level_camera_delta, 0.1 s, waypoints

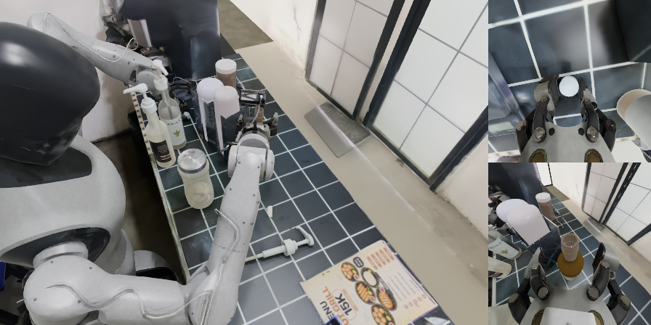R 40 593 665, 11 27 96, 99 0 -11, 97. L -259 838 954, 42 90 10, 23 0 -97, 33. Camera 852, -1 77 64, 100 1 0

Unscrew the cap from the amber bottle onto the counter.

R500499500500500500497 L500502499500500500467
